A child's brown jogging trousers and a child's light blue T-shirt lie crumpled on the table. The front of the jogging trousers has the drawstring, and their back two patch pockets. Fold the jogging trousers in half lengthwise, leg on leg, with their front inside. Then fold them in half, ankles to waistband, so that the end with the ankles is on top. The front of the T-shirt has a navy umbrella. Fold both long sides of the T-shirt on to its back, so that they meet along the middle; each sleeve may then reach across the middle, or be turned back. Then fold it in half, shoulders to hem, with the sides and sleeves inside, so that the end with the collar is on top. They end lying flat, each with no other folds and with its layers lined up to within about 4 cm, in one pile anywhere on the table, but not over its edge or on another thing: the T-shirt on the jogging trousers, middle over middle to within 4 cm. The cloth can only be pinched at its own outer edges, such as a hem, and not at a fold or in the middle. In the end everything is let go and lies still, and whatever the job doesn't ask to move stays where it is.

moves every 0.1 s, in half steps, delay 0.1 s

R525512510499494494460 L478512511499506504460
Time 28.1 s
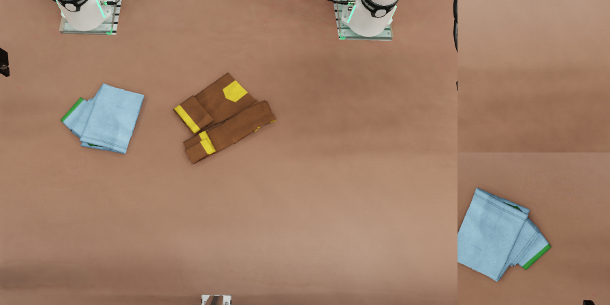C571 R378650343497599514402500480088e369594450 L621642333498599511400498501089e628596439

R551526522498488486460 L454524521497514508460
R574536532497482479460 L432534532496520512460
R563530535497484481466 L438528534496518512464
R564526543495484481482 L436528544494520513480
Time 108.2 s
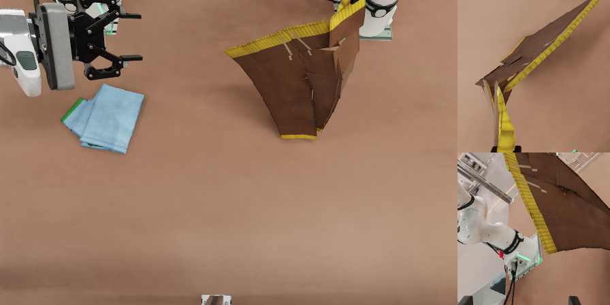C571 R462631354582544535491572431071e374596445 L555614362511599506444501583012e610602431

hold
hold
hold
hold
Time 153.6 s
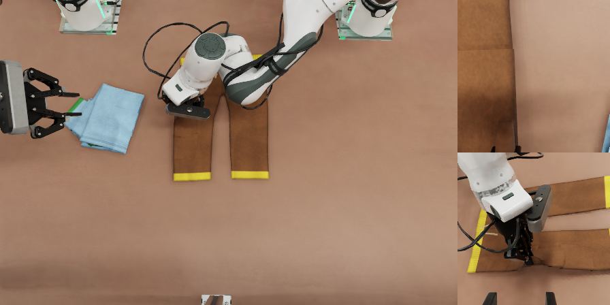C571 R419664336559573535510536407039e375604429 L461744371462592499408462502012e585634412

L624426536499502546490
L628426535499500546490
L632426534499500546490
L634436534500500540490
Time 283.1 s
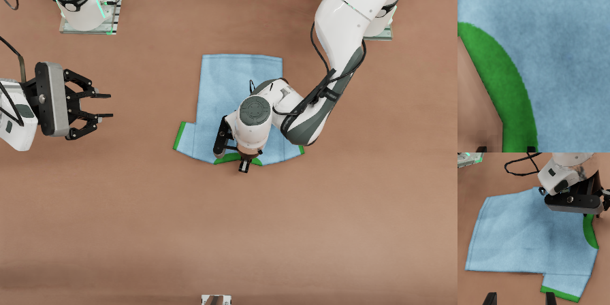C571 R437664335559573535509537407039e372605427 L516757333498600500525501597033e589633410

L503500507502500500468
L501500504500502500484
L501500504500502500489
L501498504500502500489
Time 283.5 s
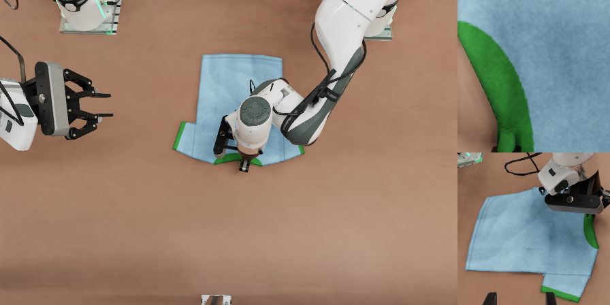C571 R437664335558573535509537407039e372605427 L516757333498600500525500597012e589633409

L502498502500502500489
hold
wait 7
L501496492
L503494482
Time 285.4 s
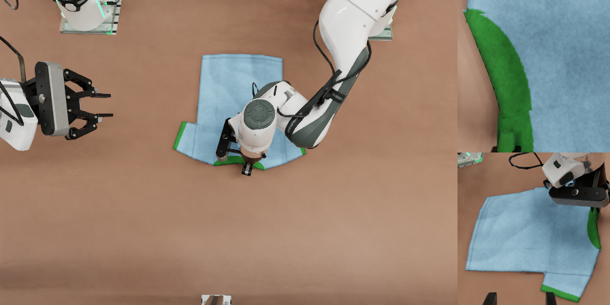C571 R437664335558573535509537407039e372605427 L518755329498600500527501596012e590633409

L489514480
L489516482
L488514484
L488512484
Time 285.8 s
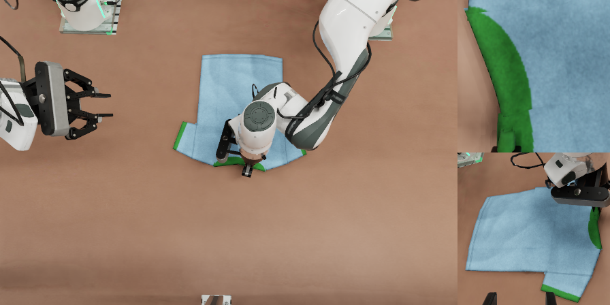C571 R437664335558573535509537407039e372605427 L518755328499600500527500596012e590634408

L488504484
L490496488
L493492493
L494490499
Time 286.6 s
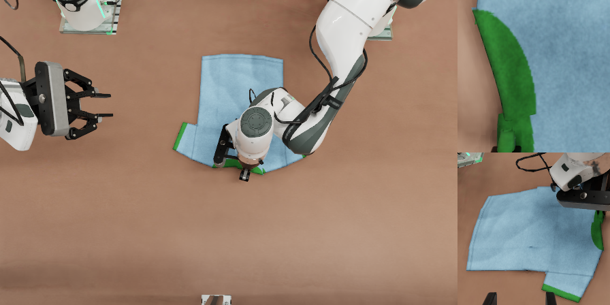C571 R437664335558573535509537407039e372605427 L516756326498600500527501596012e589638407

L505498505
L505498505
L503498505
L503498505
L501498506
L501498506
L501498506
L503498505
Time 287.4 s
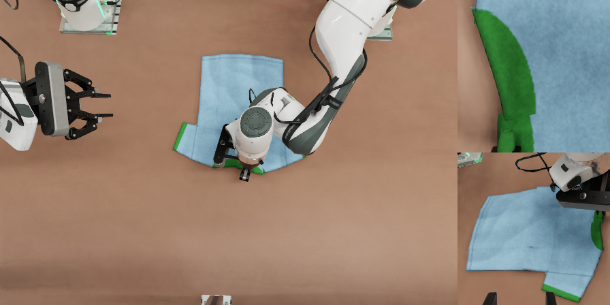C571 R437664335559573535509537407039e372605427 L517757326499600500526500596012e589638407

L504498503
hold
hold
hold
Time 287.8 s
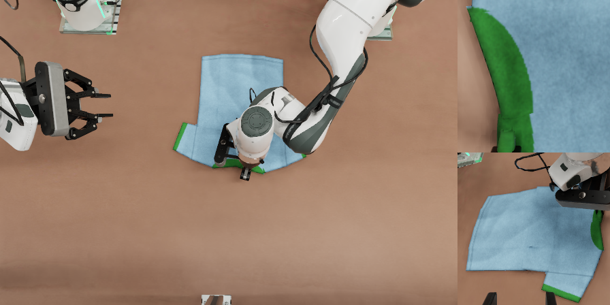C571 R437664335559573535509537407039e372605427 L517756326499600500526500596012e589637407

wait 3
L498500488
L497500479
L496498473
L494498475
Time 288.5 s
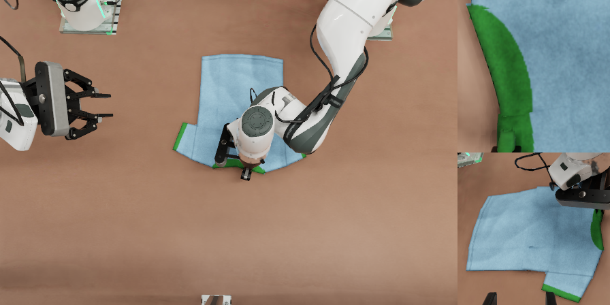C571 R437664335559573535509537407039e372605427 L518756326499600500526500597012e589637407

L492500472
L492502472
L493506468
L493508466
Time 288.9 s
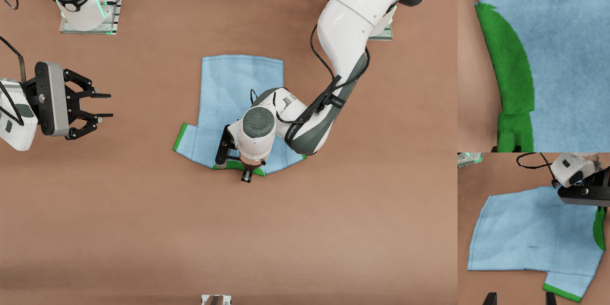C571 R437664335559573535509537407039e372605427 L518755324499600499526501597012e589637407

L491510468
L490512474
L491512480
L491512482
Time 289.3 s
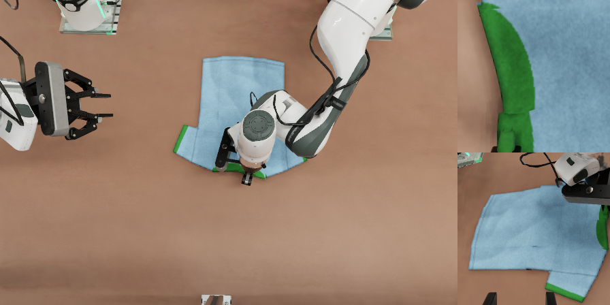C571 R437664335559573535509537407039e372605427 L518754322499600499526501597012e589639406

L492512485
L490508484
L488502484
L490494486
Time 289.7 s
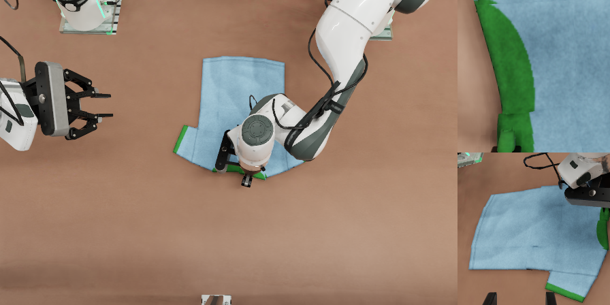C571 R437664335559573535509537407039e372605427 L518757321500600500526500596012e588641406

L493490491
L496490497
L500492502
L501496504
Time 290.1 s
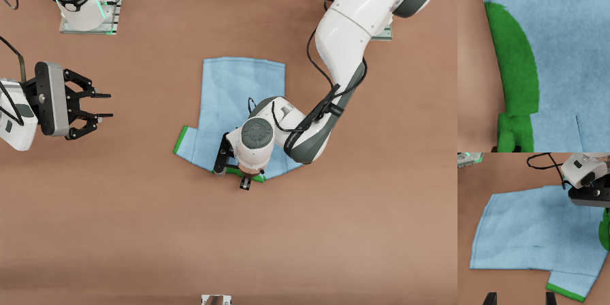C571 R437664335559573535509537407039e372605427 L517756319498600500526500597012e588643405

L503498505
L503498505
L503498505
L503498505
L503498505
L504498503
L504498503
L504498503
L504498503
L504498503500500500527
L504498503500500500527
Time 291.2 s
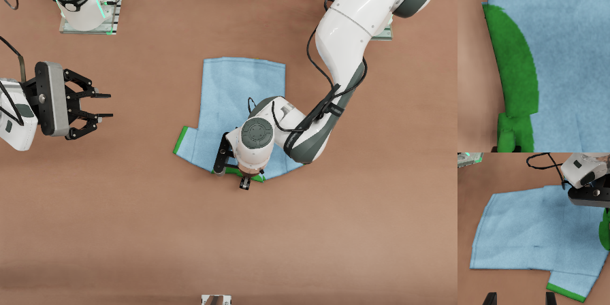C571 R437664335559573535509536407039e372605427 L517756319498600500526500597012e588643405

L504498503500500500527
L502500500500500500518
hold
hold
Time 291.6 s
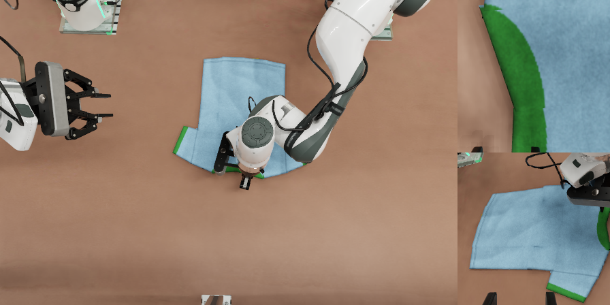C571 R437664335559573535509536407039e372605427 L517756320498600501526500596039e588642405

hold
hold
hold
hold
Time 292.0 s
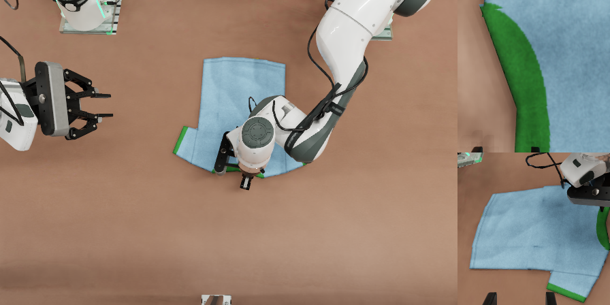C571 R437664335559573535509536407039e372605427 L517756320498600501526500596039e589642405

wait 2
L495468503
L493436505
L487422516500486500500
L483418528500472500500
L479430541502456498500
L476442549502448498500
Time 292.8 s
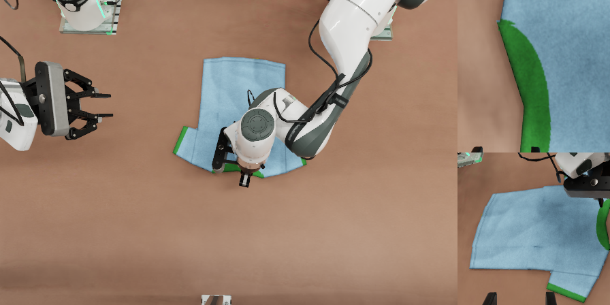C571 R437664335559573535509536407039e372605427 L515746320497600499520501598039e589637407

L473452554503444496500
L473458552501442496500
L473464552501440496500
L471468554500440498500
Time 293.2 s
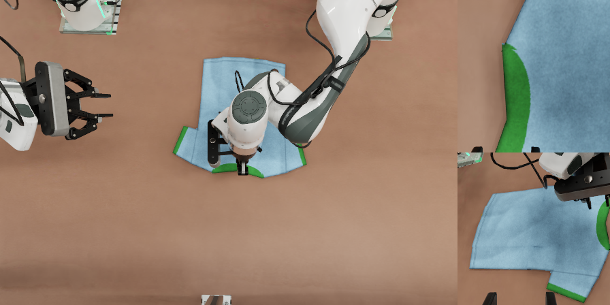C571 R437664335559573535509536407039e372605427 L510738327497600499495501600039e588632412

L468476558500440498500
L468482560500440498500
L463494563500440498500
L459502566500440498500
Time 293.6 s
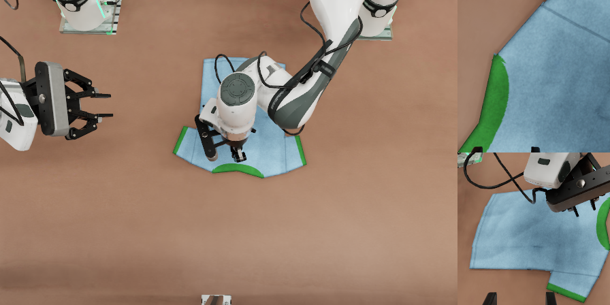C571 R437664335559573535509536407039e372605427 L504735335498600499467500594039e585628416

L455508566500440498500
L453510563498442498500
L456508558498442500500
L459506552498440500500
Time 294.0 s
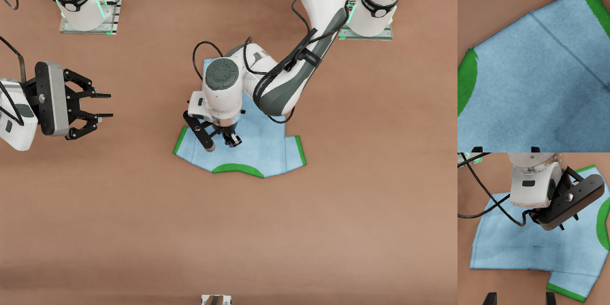C571 R437664335559573535509536407039e372605427 L498737345499600500442500581039e581627421

L459506550498440500500
L462504549498440500500
L457506550498440502500
L455506553498442502500
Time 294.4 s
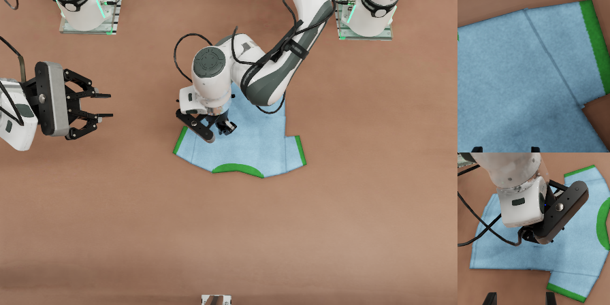C571 R437664335558573535509536407039e372605427 L492739353500600500421500562039e578627424

L455508553496442499500
L455508553496442499500
L458512548496440499500
L458514544498440500500
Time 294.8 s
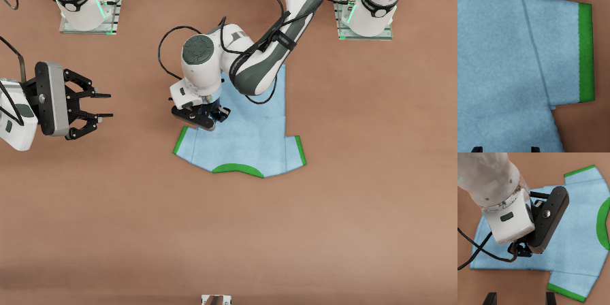C571 R437664335558573535509536407039e372605427 L486740362500600499407501538039e574627429

L461522538498444502500
L462528532498446502500
L465546527498462502500
L471556520498476500500
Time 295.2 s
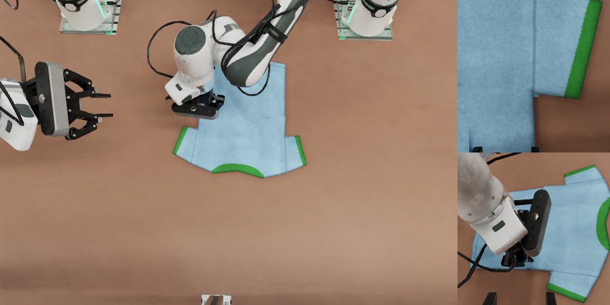C571 R437664335558573535509536407039e372605427 L481742369500600499401501512039e572628432

L473558514496488499500
L477544506496492499500
L480538499496494501500
L481530495496494501500
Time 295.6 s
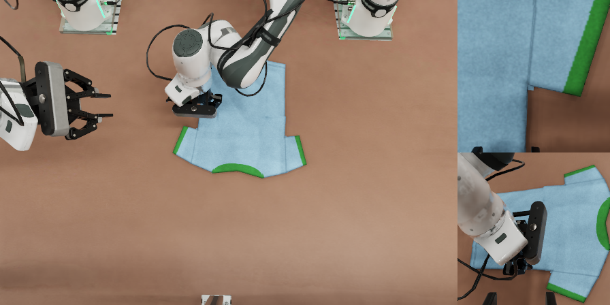C571 R437664335558573535509536407039e372605427 L480749372501600500400501507039e569631432

L483528493498494502500
L483528493498494502500
L483528495498494502500
L483526495498494502500
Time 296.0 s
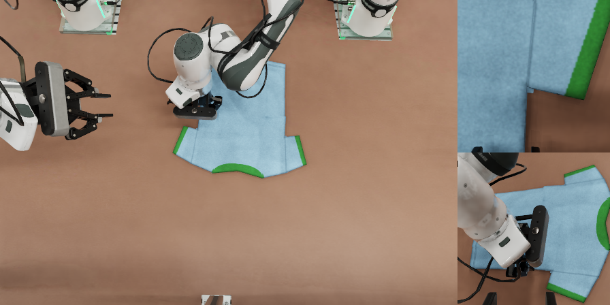C571 R437664335558573535509536407039e372605427 L480753372501600499400501507039e568632432

L483526495498494502500
L483524493496494501500
L481518493496494501500
L483514493
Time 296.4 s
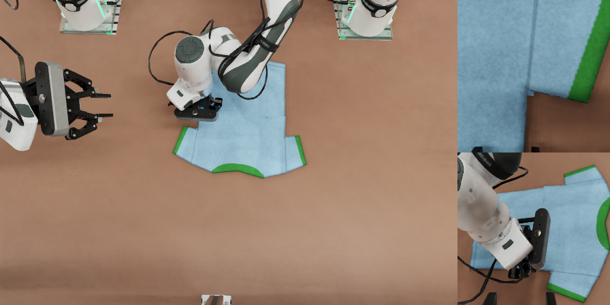C571 R437664335558573535509536407039e372605427 L480756372501600499400501507039e568634432

L483508495
L483506495
L483506495
L483506495
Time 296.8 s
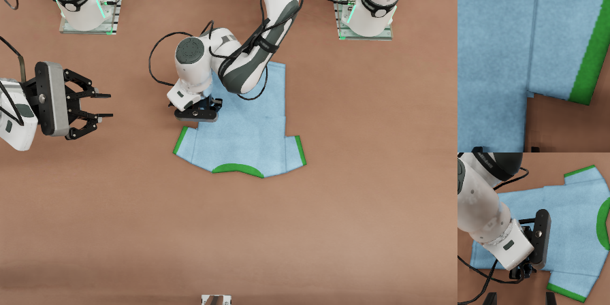C571 R437664335558573535509536407039e372605427 L480756372501600499400501506039e567634432

L483506495
L485506495
L488504496
L495502495
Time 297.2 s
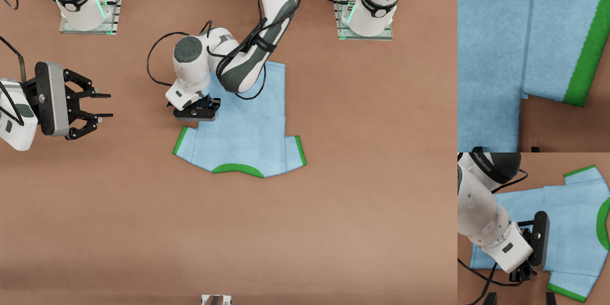C571 R437664335558573535509536407039e372605427 L478757372500600498400500504039e566635433

hold
hold
L504498501
L504498503
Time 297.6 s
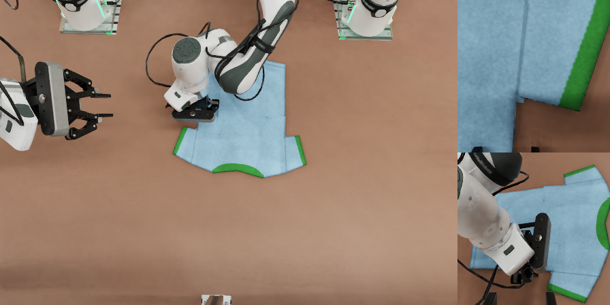C571 R437664335558573535509536407039e372605427 L477757371500600497400500504039e566636432

L504498503
L504498503
L504498503
L504498503
L504498503
L504498503
L502498502
hold
L502496502502502500462
L504496503502502500462
L502494502502502500462
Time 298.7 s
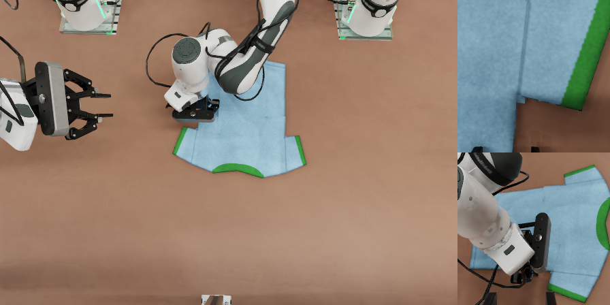C571 R437664335558573535509536407039e372605427 L477757371501600498400501504031e566636432

L502494502502502500478
L500494502502502500488
L500496502502502500488
L500496502500502500488
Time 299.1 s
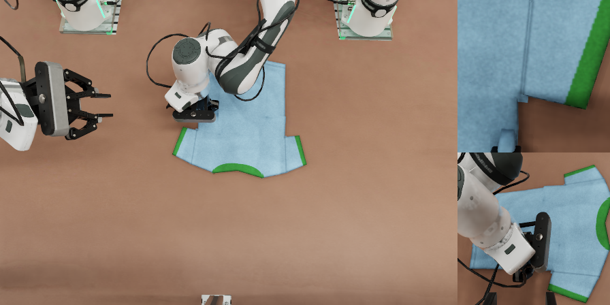C571 R437664335558573535509536407039e372605427 L478757371501600498400501504012e566636432

L500496502
hold
hold
hold
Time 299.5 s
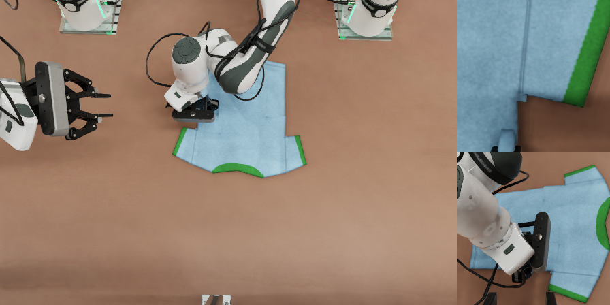C571 R437664335558573535509536407039e372605427 L477757371501600498400501504012e566636432

hold
hold
L506472499501500506490
L511440498502500514490
L520414499504500525490
